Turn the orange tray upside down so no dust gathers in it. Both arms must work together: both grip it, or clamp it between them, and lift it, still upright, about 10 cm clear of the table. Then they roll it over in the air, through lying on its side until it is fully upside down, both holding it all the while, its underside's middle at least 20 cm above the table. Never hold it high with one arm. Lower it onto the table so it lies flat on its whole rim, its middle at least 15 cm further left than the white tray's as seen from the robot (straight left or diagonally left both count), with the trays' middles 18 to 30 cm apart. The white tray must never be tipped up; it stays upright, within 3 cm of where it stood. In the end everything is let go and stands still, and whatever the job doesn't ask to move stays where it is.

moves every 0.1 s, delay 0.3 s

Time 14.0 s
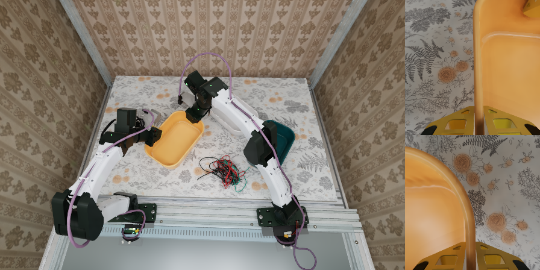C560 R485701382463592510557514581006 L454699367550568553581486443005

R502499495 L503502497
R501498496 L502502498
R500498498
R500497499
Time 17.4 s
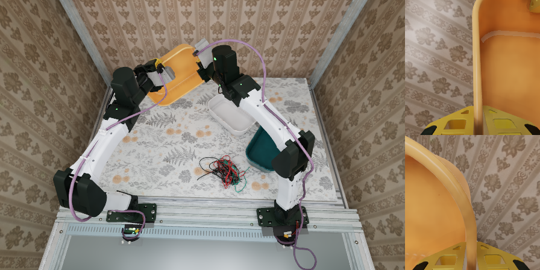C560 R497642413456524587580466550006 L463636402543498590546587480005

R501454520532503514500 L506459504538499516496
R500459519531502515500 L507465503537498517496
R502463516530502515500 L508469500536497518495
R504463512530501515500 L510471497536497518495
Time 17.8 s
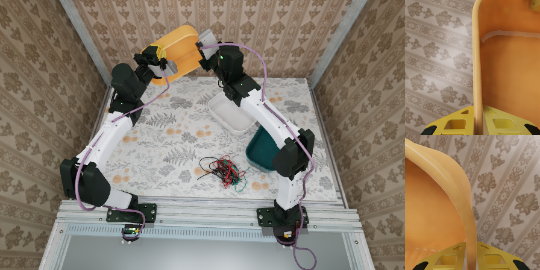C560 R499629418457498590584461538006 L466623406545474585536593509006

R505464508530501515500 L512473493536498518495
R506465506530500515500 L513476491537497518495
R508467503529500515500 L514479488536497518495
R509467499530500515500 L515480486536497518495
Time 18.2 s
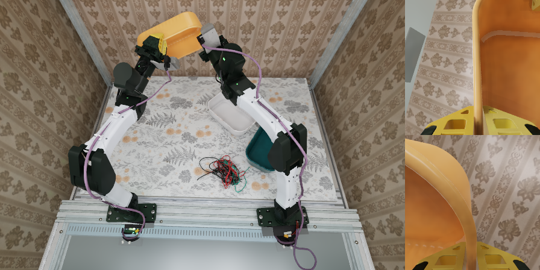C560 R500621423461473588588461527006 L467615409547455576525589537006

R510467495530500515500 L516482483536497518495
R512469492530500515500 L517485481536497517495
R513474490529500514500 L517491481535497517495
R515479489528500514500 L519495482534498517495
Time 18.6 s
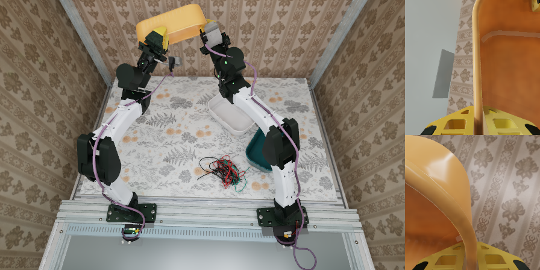C560 R502614426466451580592466518006 L470609409552441561513577563006

R516483488527501513500 L519500482533497517495
R517486487526501513500 L520503482532497517495
R517491486524501512500 L519507483530497515496
R517495486521501511500 L519510485527498515495
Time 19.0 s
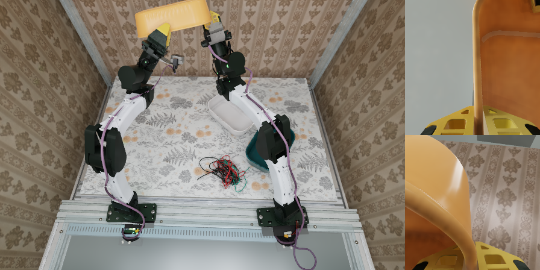C560 R504606424473429565596473511006 L474604405558430541504553585006

R515501490516501508500 L516513490520498512495
R512504494512501506500 L513514494514498510496
R509507499507501504500 L510514499508498508496
R508509503504501503500 L508513503504498506496
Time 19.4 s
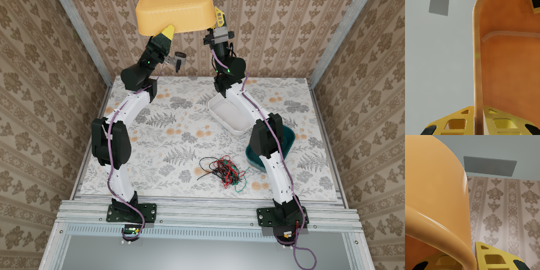C560 R508601420480415548598480506006 L478602399565427520499526597006

R507511507502501503500 L507514507501498505496
R506511508501501503500 L507514508499499505496
R506512509500502503500 L507515509498499505496
R506512510500502503500 L506514510497499504496
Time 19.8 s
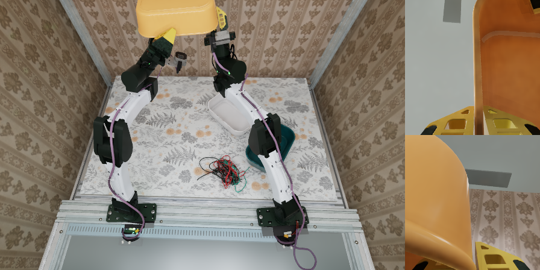C560 R509599417482411541598482505006 L479602396567427512498515599005

R506511509 L505512510496499503496
R505508507 L504510509496500502496
R504504505 L503507507495500502496
R504501503 L502505506495501501496
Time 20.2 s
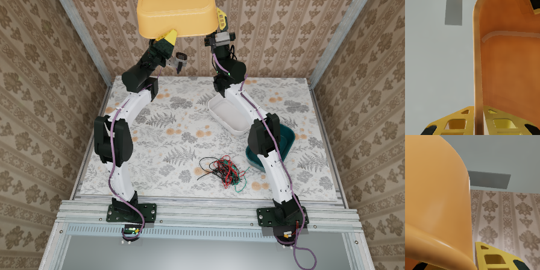C560 R509601418482410540598482504006 L480603396568428512496512599005

R503501502 L502504505496501501496
R502500501 L501504504496501500496
R502499501 L501503504496501500496
R502499500 L501503504496500500496
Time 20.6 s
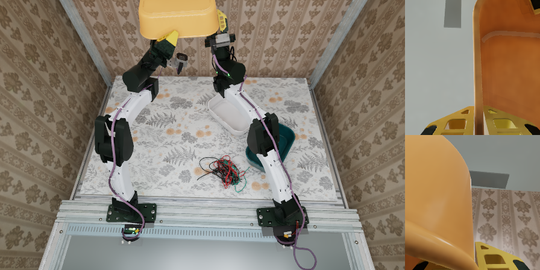C560 R509602419483410540599483504006 L480604397569429512495512599005

R502498499 L501502503497501500496
R502497499 L501501502
R502496498
R502496498
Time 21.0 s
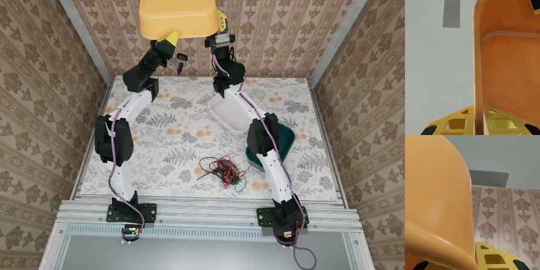C560 R509603419484410541599484504006 L480605397569429513495513599005

R502497498
R502497498
R502497498
R501497497
R501497497
R500497497
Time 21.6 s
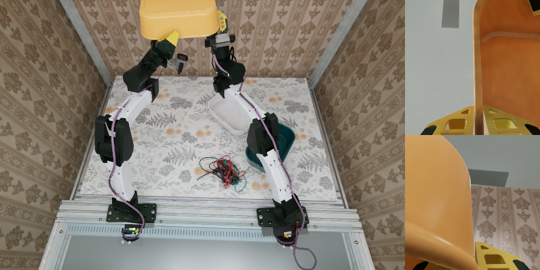C560 R510603420484410541599484503006 L481605398569429514495515599006

R500497497
R497502502498499499500 L497502503497499500495
R494507507495498498500 L495506508494499499495
R487520519487497497500 L489514518486497497496
R480528527480495495500 L483520525481496496496
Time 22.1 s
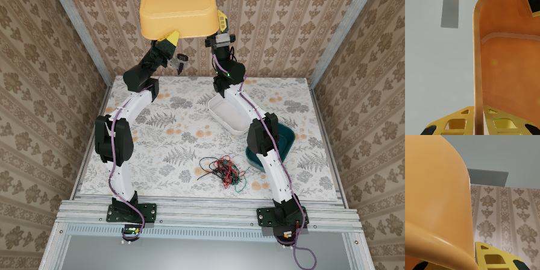C560 R510603420484410541599484503006 L481606398570430514496516599006

R476536531475494494500 L478525529476496494496
R473537530473494493500 L475524529475495492496
R474535525472494493500 L476523525475495492496
R476533520473494493500 L477522521476495492496
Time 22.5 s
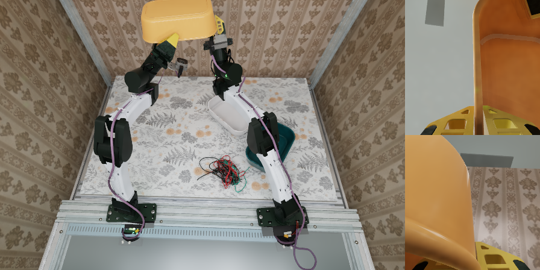C560 R507614428481418554598482507006 L479613405568432528493533594005

R478533516473494492500 L479523518477496491496
R479534513474494492500 L480525517477496491496
R481537510474494493500 L481528516477496492496
R482538507474495494500 L482529515478496492496
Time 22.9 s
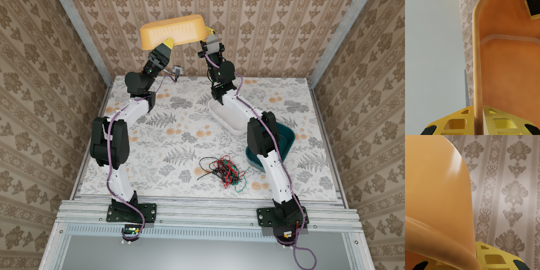C560 R500632440472441576596479519006 L472626416561441553492562578005

R484538504474495494500 L484530512478496493496
R485536502474495494500 L484529511479496493496
R485536499475495495500 L485530509479495494496
R485535497475494496500 L485530508480495494496
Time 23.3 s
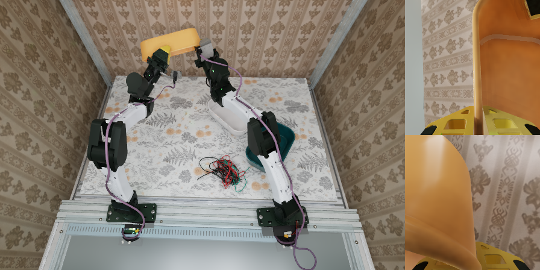C560 R494652446464471589593479531006 L467642425553457573496585553005

R485533496476493497500 L485530507480494495496
R483533496477493498500 L484531507480494496496
R480542496477492499500 L482540508479492497496
R477555497476491500500 L480552510476491498496
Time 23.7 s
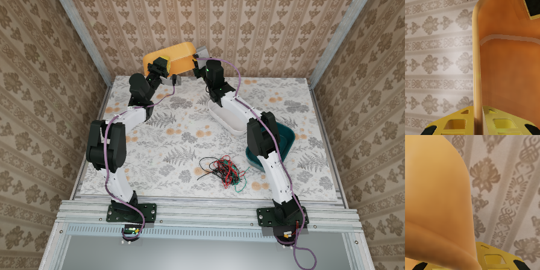C560 R491673448461506592590483540006 L464658429547479586502597523006

R477566497478490501500 L480564510477491499496
R479569497480491502500 L482570510479492499496
R483558498487493503500 L486565509486494500496
R486547501493495504500 L488557509493495501496
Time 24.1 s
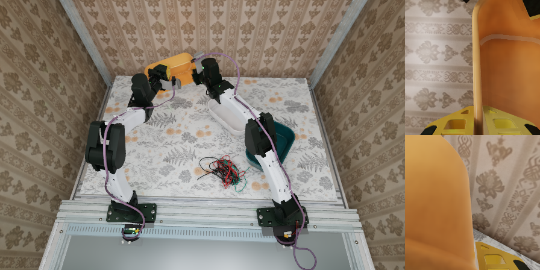C560 R489690447458535584587490548006 L461672431542500591508600497005

R488523504500496506500 L490535507500496502496
R489505506505497507500 L491518507505497503496
R488491508508497508500 L492504508508497504496
R488482511509497509500 L492496509509497505496
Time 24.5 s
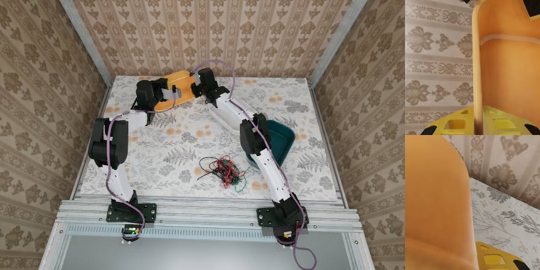C560 R487714444457554573585498552006 L459694432539519590511596475005

R488472511510497509529 L492492509510497506496
R488466511510497509529 L492492509510497506496
R494464501509498508516 L491486510511497505496
R502468489506498506500 L491481511513497505496
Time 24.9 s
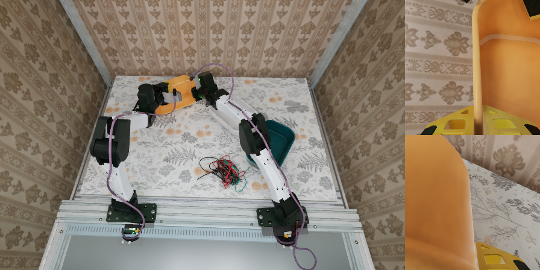C560 R487719443457556571585499553012 L459699431539522589512595471005

R514469479505498505500 L492481511513497505496
R522459477506499506500 L492481510512497504496
R532449497509499508500 L492482509510497503496
R541447516509499508500 L493483507508497502496
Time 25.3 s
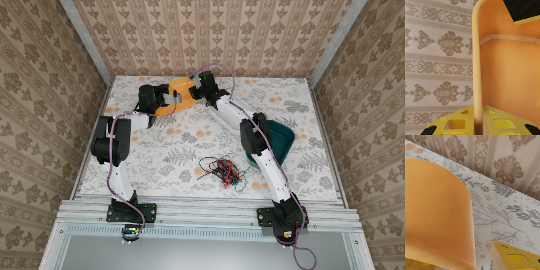C560 R487716441455554571584499554034 L459701431539523589511595470006

R551456537508499506530 L495484506507497501496
R560470546506499503530 L496485505506498500496
R550478542505498502540 L497486504505498499496
R535493533502496501530 L499486503504499498496
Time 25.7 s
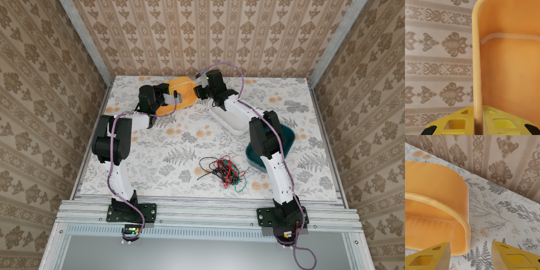C560 R496706437453551572584501554042 L459701432539520590507597475005

R516519517497495498518 L500487502503500497496
R500536505493494497500 L501488501503501497496
R496537500493495497500 L503488501503502497496
R497528501495496498500 L503489501503502497496
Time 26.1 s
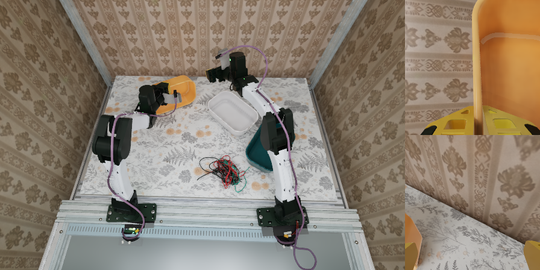C560 R515689450454540579587500550092 L457700433536519592506597478005

R497522502497496498500 L503489500502502497496
R498521503497497499500 L502491500502501497496
R498519503498497499500 L502494499501501497496
R500512502 L502495499
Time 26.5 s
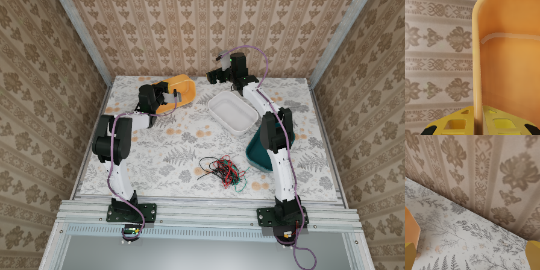C560 R515694450453544576585501552094 L457699433535518592506598479005

R501503502 L502496499
R501496501 L501497499
R501495501 L501497499
R501495501 L501497499
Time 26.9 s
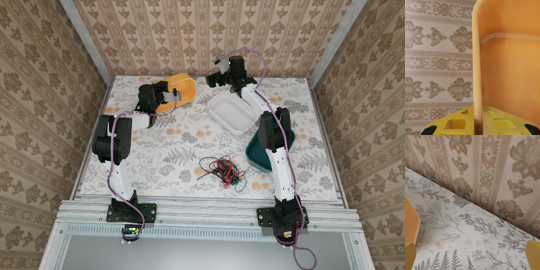C560 R513700450451547573584501555094 L457698433535516592508598479005

R501496501 L501498499
R501496501 L501498499
R501496501 L500498499
R501496501 L500498499
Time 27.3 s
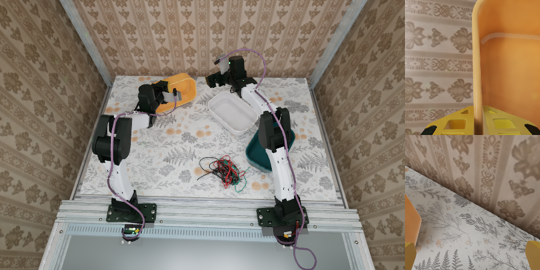C560 R513700450450547573583501555094 L457698433536516592509597479005

R501496501 L500498499
R501496501 L500498499
R501496501 L500498499
R501496501 L500498499
R501496501 L500498499
R501496501 L500498499
R501497501
R501497501 L500498499
R501497501
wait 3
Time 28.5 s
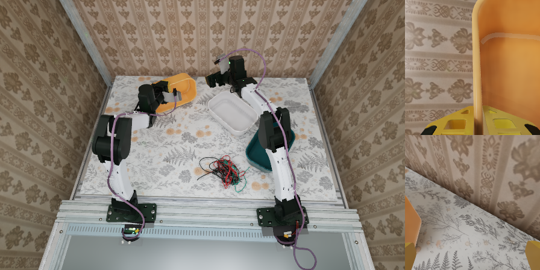C560 R513700450450546573583501555094 L458698433536516592509597479005

hold
hold
hold
L500502500
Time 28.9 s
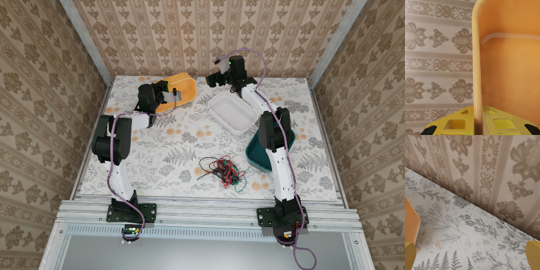C560 R513700451450546574583501555094 L457697433536516592509598480005

L500520500500500501509
L500538500
L502537494503500503500
L505539488504500505500
L509533477510500508500
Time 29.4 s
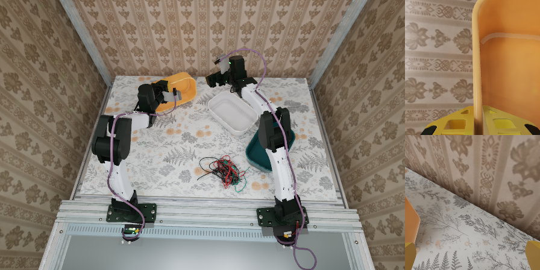C560 R513700451450546574583501555094 L457696433536514592509598482006

L511522470517499511500
L515523464520499513500
L515525463520497513500
L513526464512496509500
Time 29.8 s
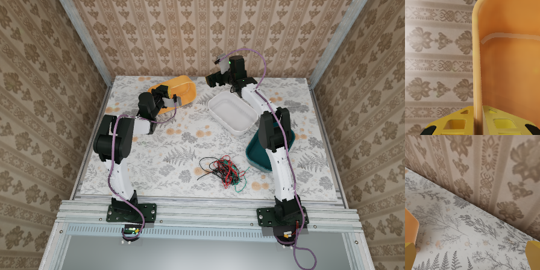C560 R513699451450546574583501555094 L458700428537506593506599491006

L513527463503496505500
L512529466495496501514
L510532470490496499500
L506531476488496498500
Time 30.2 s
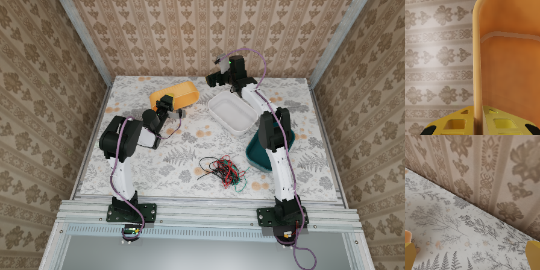C560 R513699451450546574583501555094 L464701416539489591497599513006

L503528481488495497495
L500520487490493497500
L498514491491492498500
L496510494492490500517
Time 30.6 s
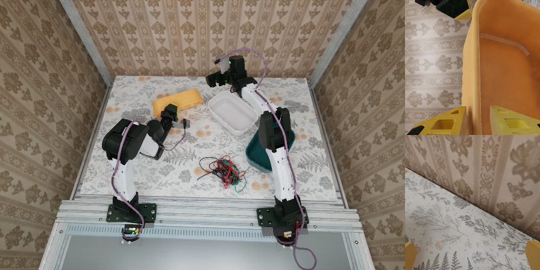C560 R513699451450546574583501555094 L468705406540492591497599510018

L495508495492490500517
L496517495487486499526
L495528495481483497517
L495536495476481497526
